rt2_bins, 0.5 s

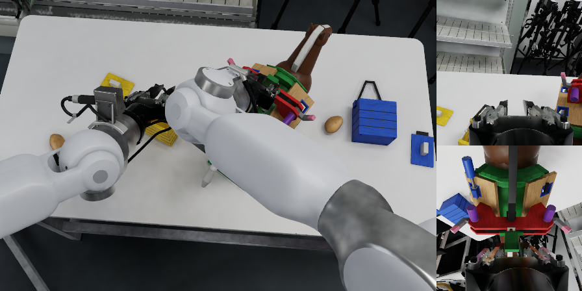R 613 -131 312, 57 -43 -70, 59 81 -2, 24. L 609 83 276, 76 -27 -59, -19 -96 21, 26. Camera 184 -41 1081, 35 1 -94, 4 -100 0

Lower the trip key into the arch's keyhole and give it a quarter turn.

0 128 128 127 127 128 127 142 128 128 128 128 128 128 177
